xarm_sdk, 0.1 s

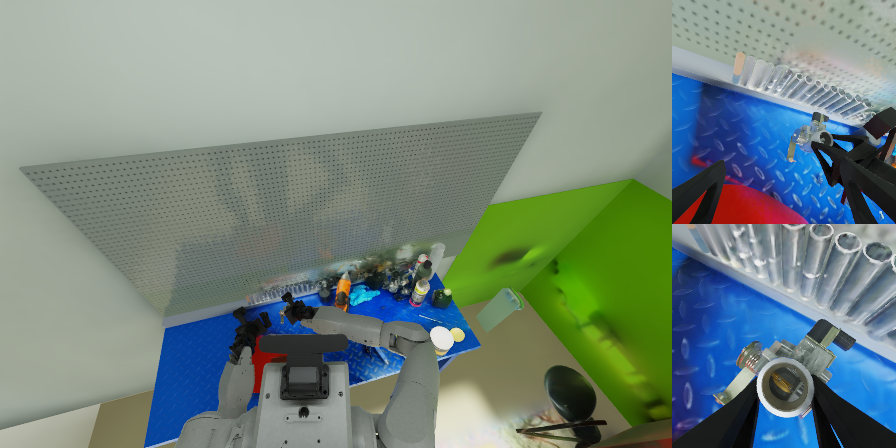R 560 145 81, 49 51 -71, 72 -70 -1, 39. L 452 258 211, 80 2 -60, 32 -86 40, 89. Camera -51 -47 1318, 70 -2 -72, -1 -100 2
right.set_servo_cartesian([559.8, 144.9, 80.8, -179.5, -44.7, 45.5])
right.set_gripper_position(365)
left.set_servo_cartesian([451.6, 257.9, 211.2, 146.5, -43.6, 45.3])
left.set_gripper_position(844)

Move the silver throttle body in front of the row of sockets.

right.set_servo_cartesian([560.1, 147.0, 71.6, -179.1, -44.7, 45.2])
right.set_gripper_position(0)
left.set_servo_cartesian([451.7, 258.1, 208.4, 146.5, -43.7, 45.3])
